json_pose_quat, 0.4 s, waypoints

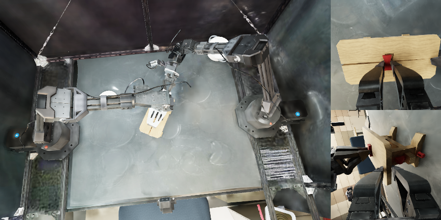R 117 -46 101, -83 42 -37, 33 -17 -93, 14. L 28 -1 118, 9 17 -98, 88 -48 0, 10. Camera -222 -22 923, 31 -2 -95, -10 -99 -2
{"right": {"position": [0.117, -0.046, 0.101], "rotation": [0.476, -0.706, -0.434, 0.294], "gripper": 0.014}, "left": {"position": [0.028, -0.001, 0.118], "rotation": [0.051, -0.856, -0.507, -0.083], "gripper": 0.010}}

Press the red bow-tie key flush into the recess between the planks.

{"right": {"gripper": 0.000}, "left": {"position": [0.028, -0.002, 0.124], "rotation": [0.048, -0.855, -0.509, -0.085], "gripper": 0.000}}
